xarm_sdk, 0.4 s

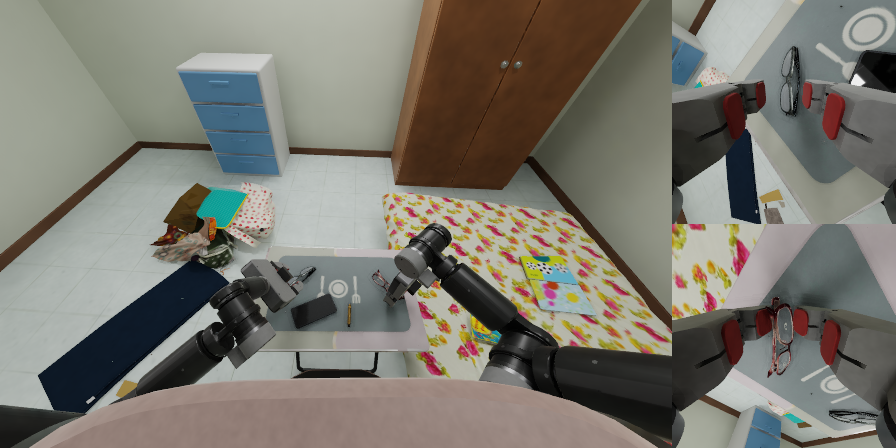R 424 -221 18, 10 1 -100, -66 75 -6, 23. L 472 160 71, 52 -10 -85, -69 -64 -35, 61. Base. Camera 78 2 829, 65 -1 -76, -1 -100 0
right.set_servo_cartesian([424.4, -221.2, 17.8, -176.7, 4.4, -138.5])
right.set_gripper_position(185)
left.set_servo_cartesian([471.8, 159.9, 71.4, -157.3, -23.5, -56.7])
left.set_gripper_position(492)
base.move(0.0, 0.0, 0.0)

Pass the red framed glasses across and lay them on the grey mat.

right.set_servo_cartesian([422.7, -221.1, 16.7, -177.0, 4.4, -138.8])
right.set_gripper_position(180)
left.set_gripper_position(496)
base.move(-0.1, 0.1, 0.0)
